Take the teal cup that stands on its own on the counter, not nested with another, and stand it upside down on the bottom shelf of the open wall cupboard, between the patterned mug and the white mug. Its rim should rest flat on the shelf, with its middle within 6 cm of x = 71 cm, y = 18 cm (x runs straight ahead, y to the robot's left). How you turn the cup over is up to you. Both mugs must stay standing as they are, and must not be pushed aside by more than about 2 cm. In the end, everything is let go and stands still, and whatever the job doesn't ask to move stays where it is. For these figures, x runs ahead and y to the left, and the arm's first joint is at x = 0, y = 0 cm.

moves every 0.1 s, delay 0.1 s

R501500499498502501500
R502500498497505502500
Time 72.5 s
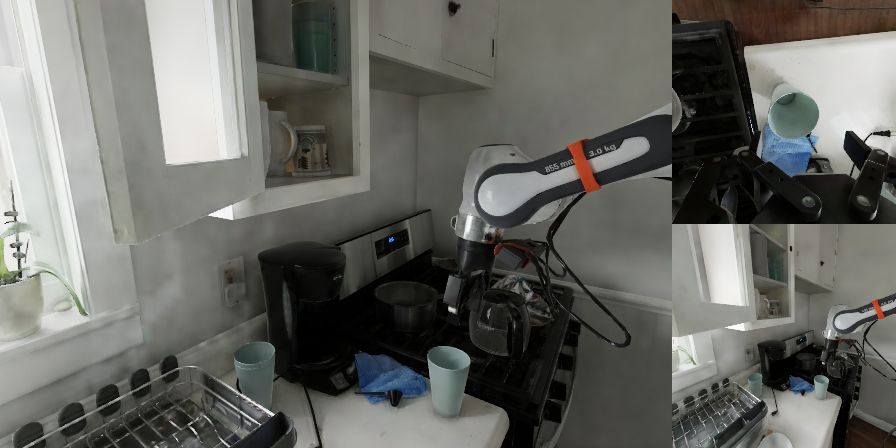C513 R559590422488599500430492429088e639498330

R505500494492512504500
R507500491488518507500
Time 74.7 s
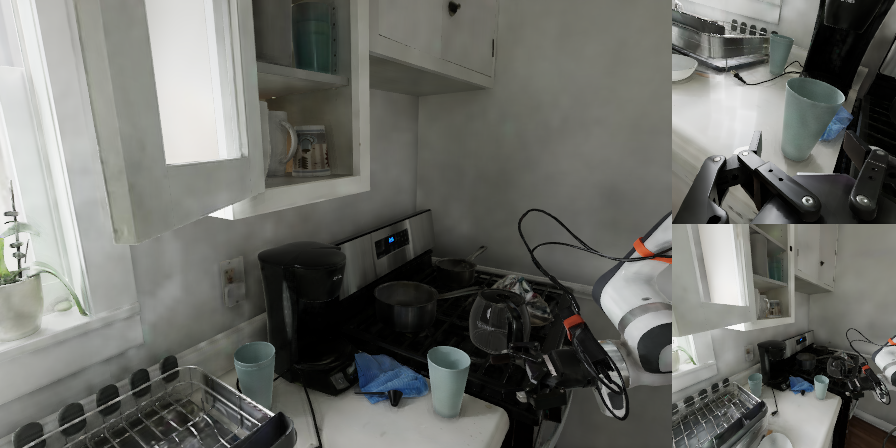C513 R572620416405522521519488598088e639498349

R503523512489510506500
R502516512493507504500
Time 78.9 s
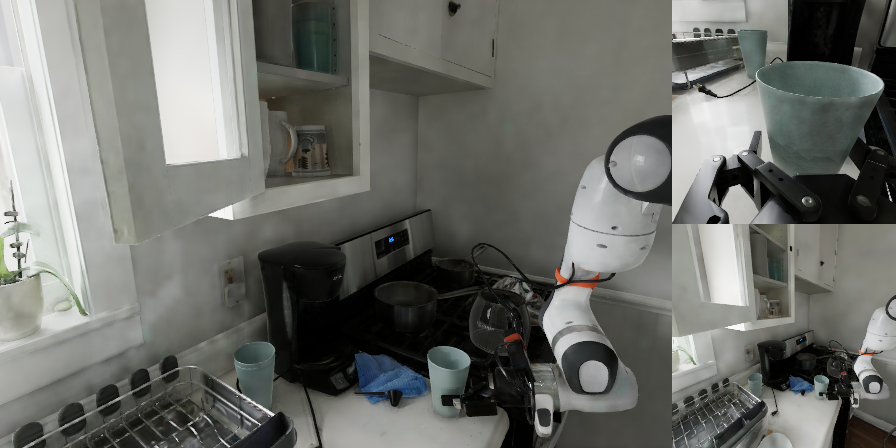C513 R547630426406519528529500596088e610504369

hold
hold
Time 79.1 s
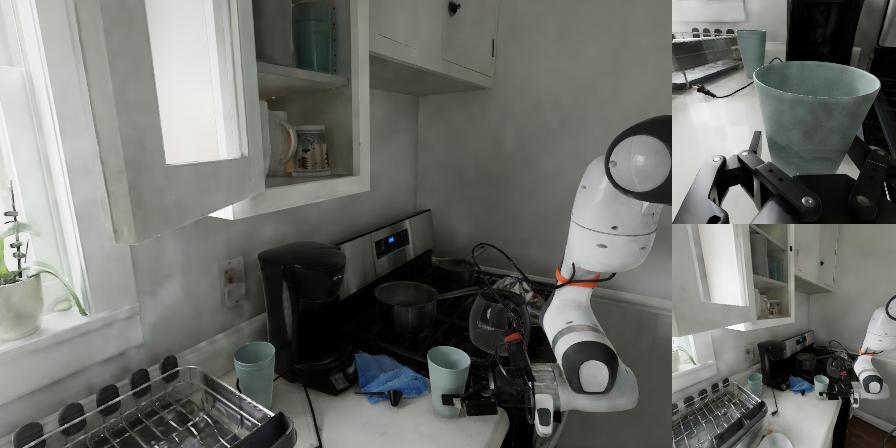C513 R547630426406519529529500596088e610504369

hold
hold
R500500499500499499460
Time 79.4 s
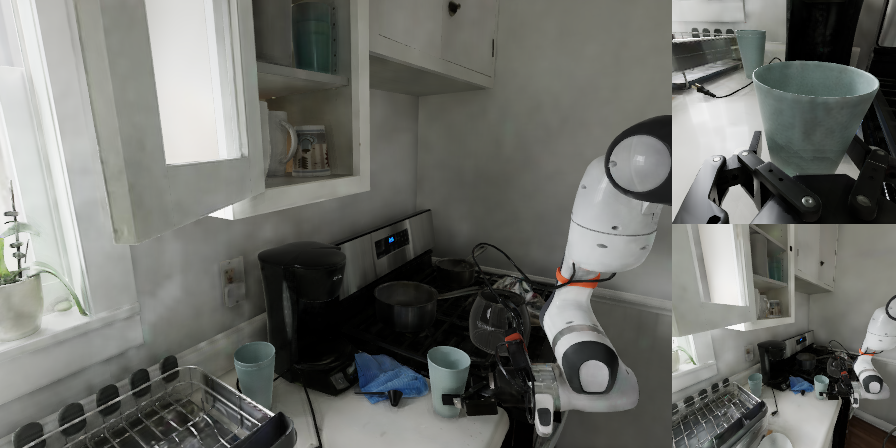C513 R547630426406519528529500596088e610504369

R500500499500499499460
R500500499500499499460
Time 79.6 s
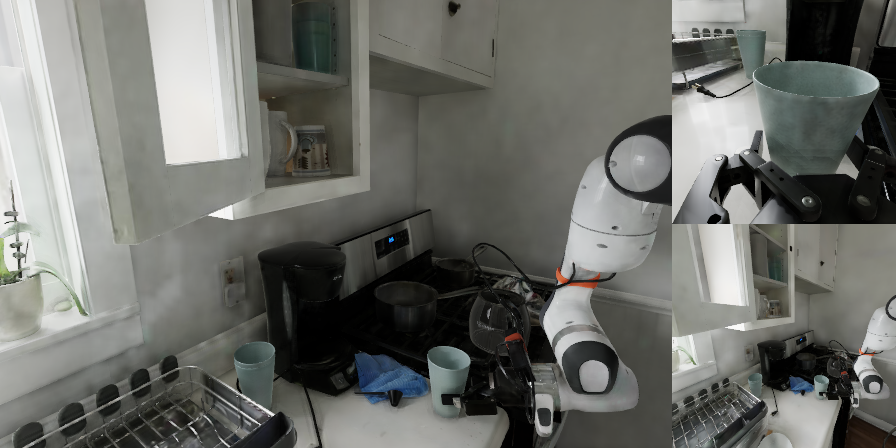C513 R547630426406519528529500596076e610504369

R500500499500499499460
R500500499500499499460
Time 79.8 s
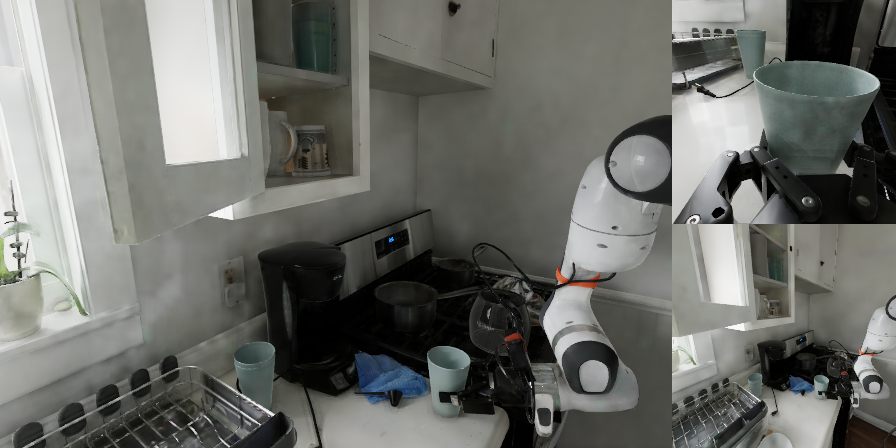C513 R547630426406519528529500596072e610504369

R500500499500499499460
R500500499500499499460
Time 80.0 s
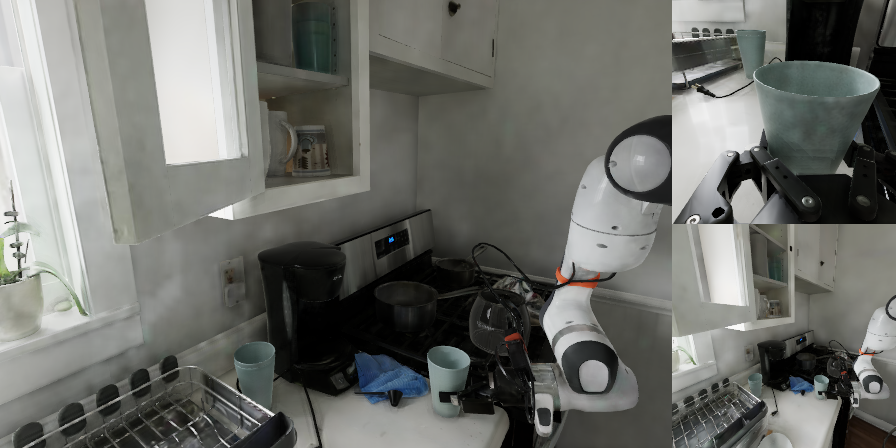C513 R547630427406519528529500596072e610504369

hold
hold
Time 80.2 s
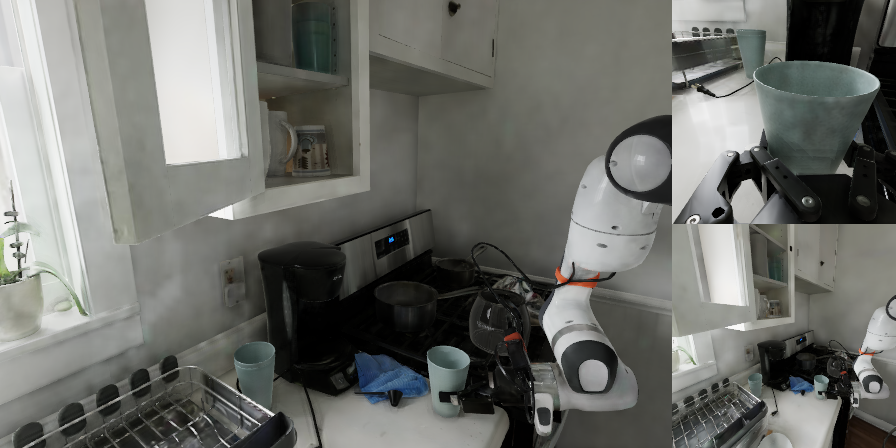C513 R547630427406519528529500596072e610504369

hold
hold
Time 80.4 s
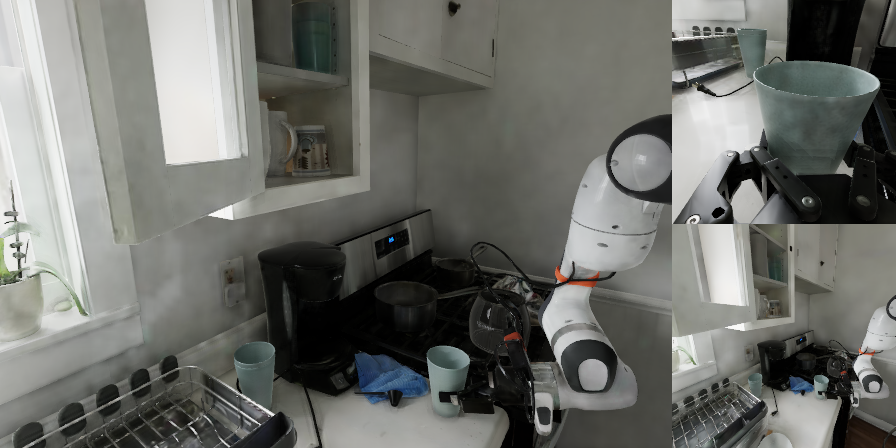C513 R547630427406520528528500596072e610504369

R500497499
R500493499
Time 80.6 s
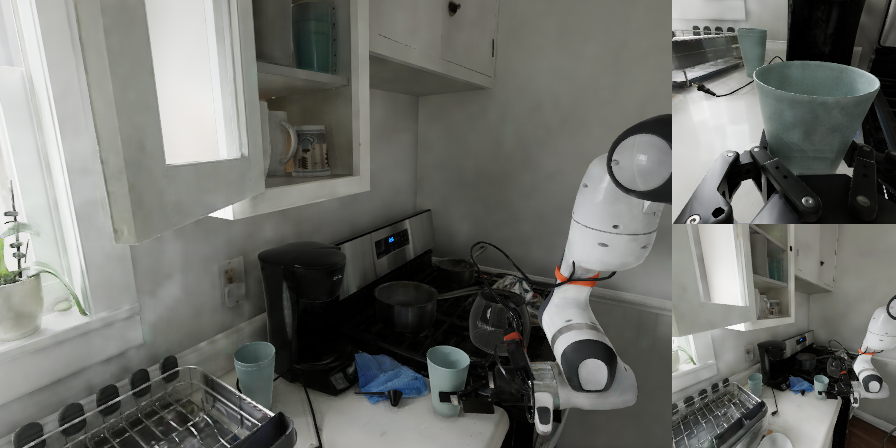C513 R547630427406520528528500596072e611503369

R500484499501500500490
R499474499503500501490
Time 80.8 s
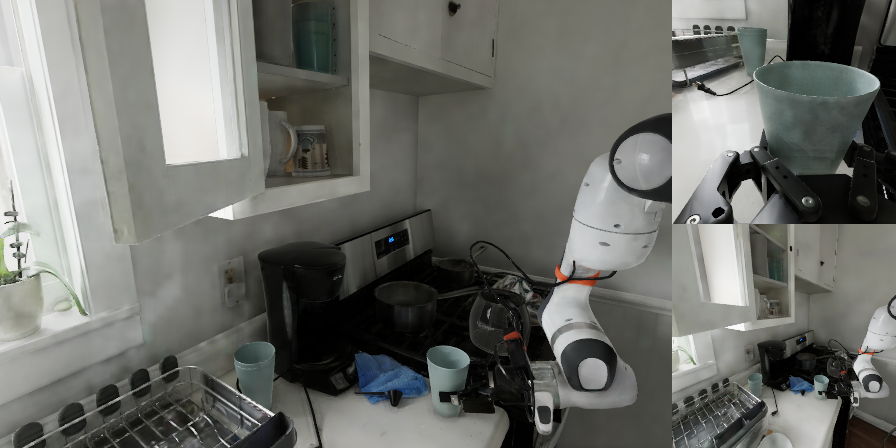C513 R548630427406521527528500596072e612503368

R497458498512499500490
R496445497520497500490
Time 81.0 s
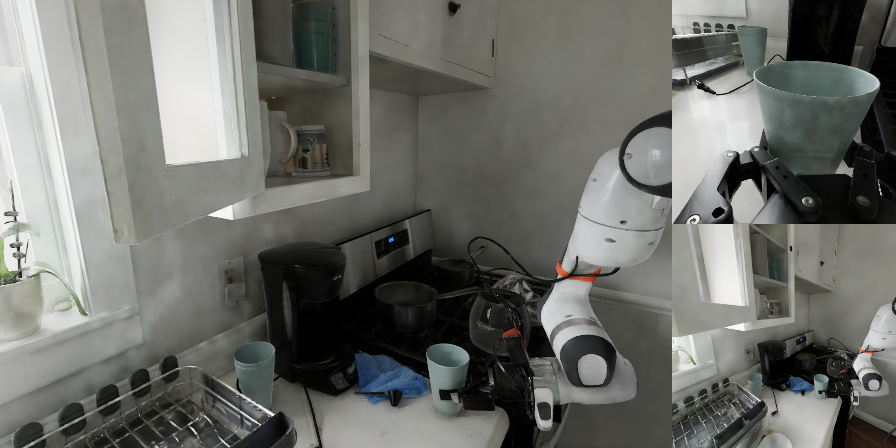C513 R547627428406522527527497596072e615501365

R493429494532496498490
R490418491541495497490
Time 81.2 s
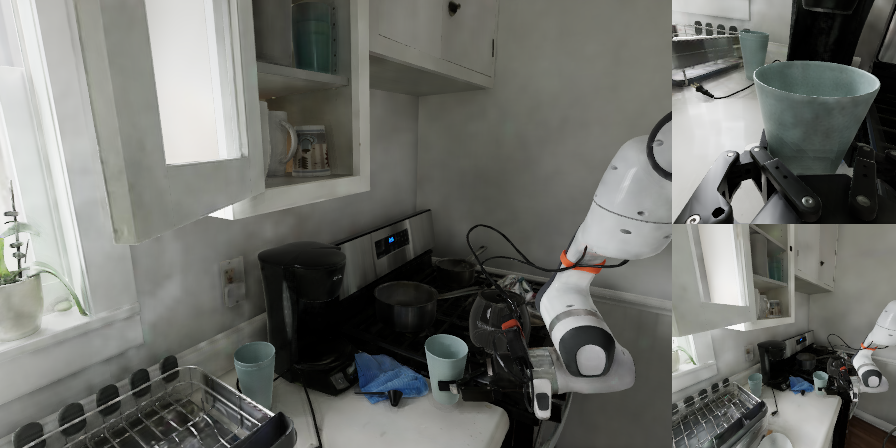C513 R546620429406521528525485596072e622499359

R486408487550494495490
R484402485556493494490
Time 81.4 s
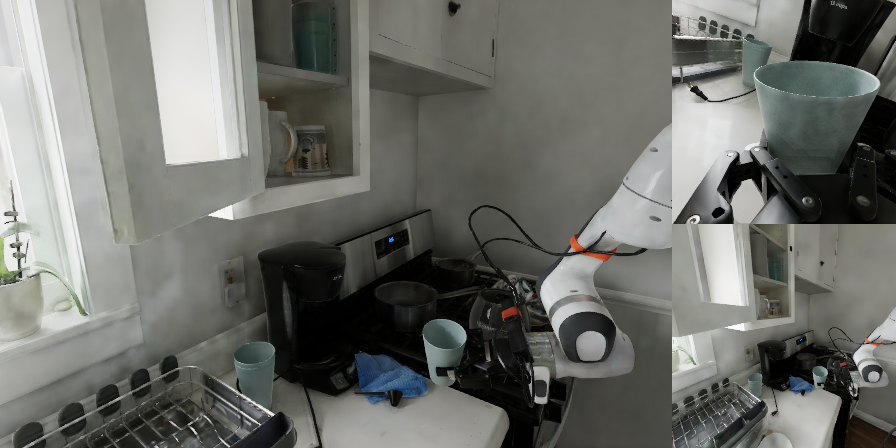C513 R544609429406518529521463591072e632498351

R482400484561494493490
R481400485564495492490
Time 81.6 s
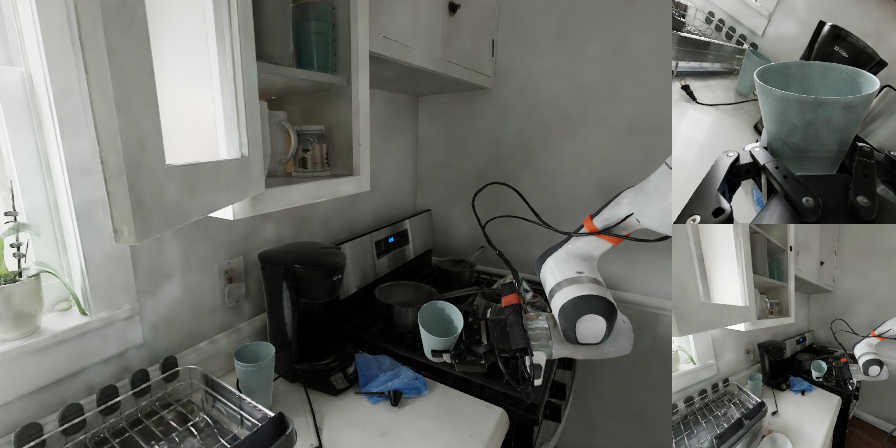C513 R541595428405515529514438577072e641498341

R479403486566497491490
R476405489567499491490
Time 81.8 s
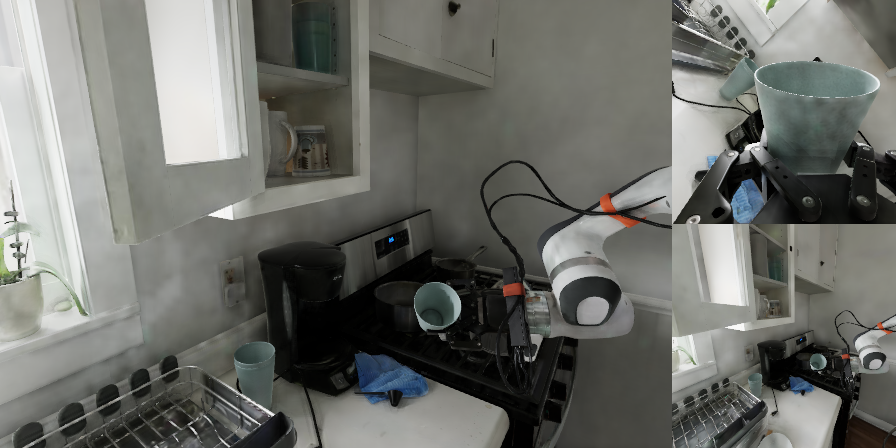C513 R537580427405510530507415553072e648500332

R472406493568500490490
R469408496568501489490
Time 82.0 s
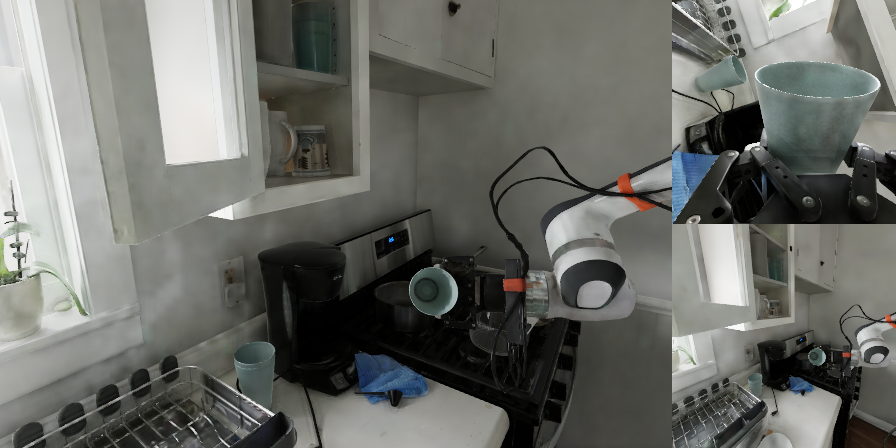C513 R534566425405505531502402521072e652502324

R466410499568503488490
R463412501567504487490
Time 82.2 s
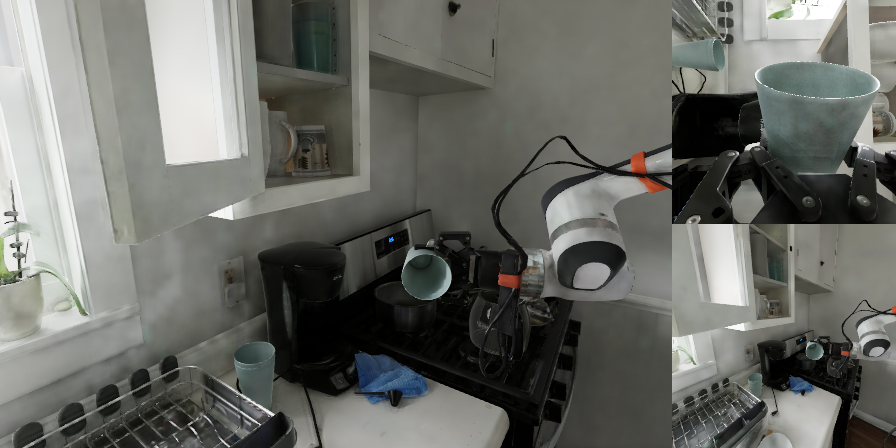C513 R530552425405500532495401486072e652503319

R461415503566506487490
R459416505564507487490
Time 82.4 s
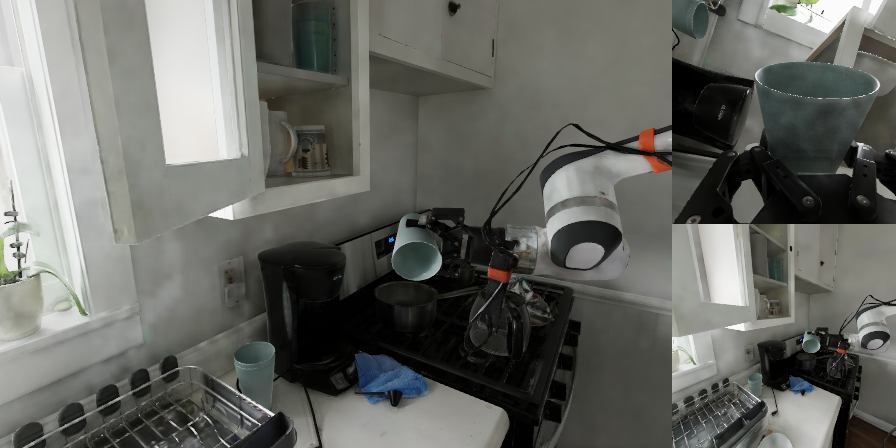C513 R525539424406496533488412454072e650504315

R458419508561508487490
R457422510559508487490
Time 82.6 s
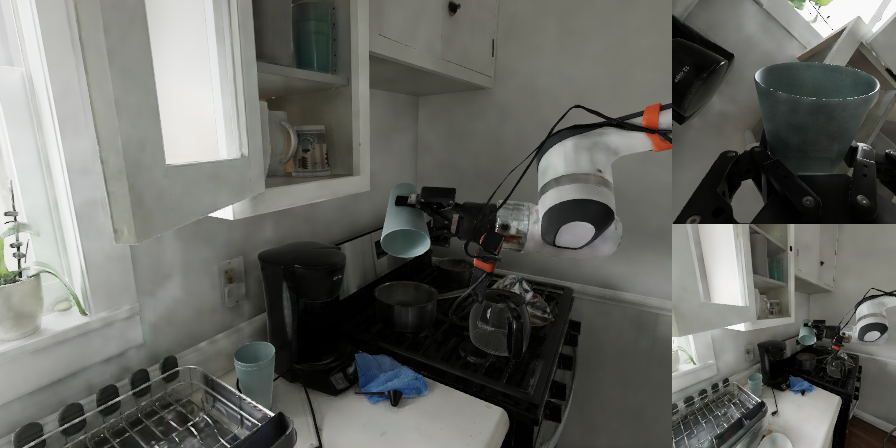C513 R520526424406491534480432429072e647504312

R457430513552508488490
R458437516546508490490
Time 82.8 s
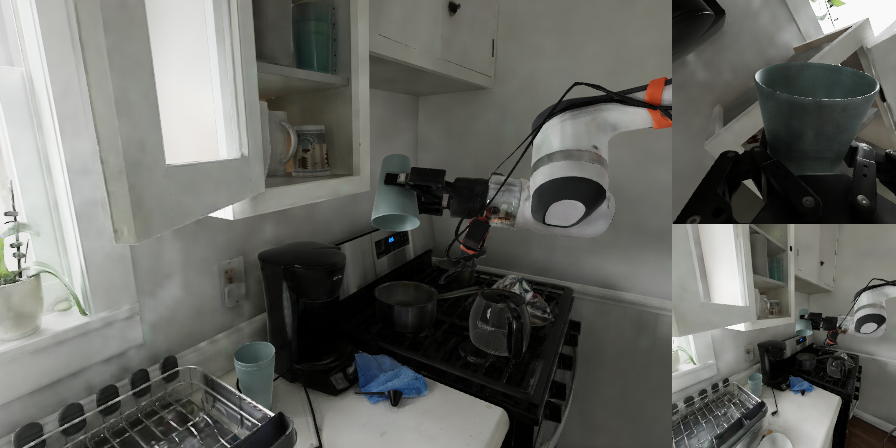C513 R516514424407488535473457414072e643503311

R461448518538507492490
R464455518532506494490
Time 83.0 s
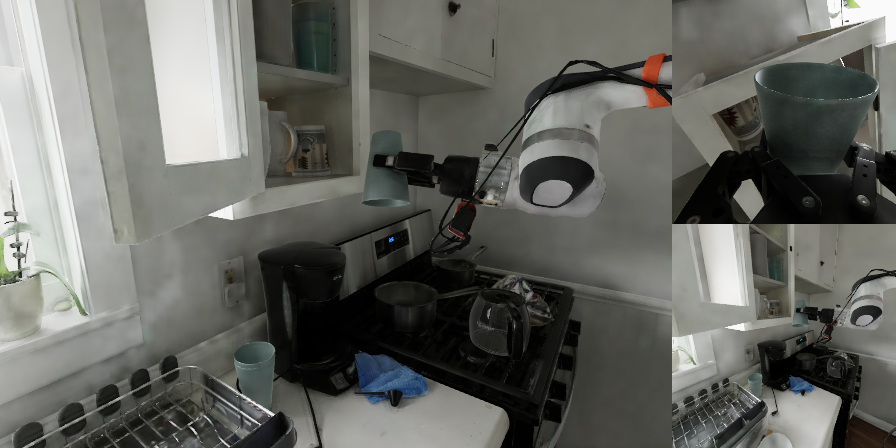C513 R511505425408486535468477408072e639503311

R469465517524505496490
R473472516517504498490
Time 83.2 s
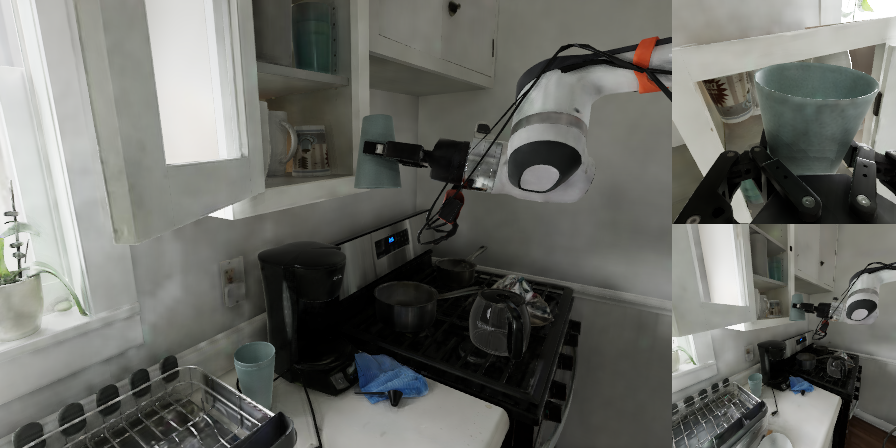C513 R508499426408484536465491407072e635502312

R477481514510502499490
R481487512506501500490
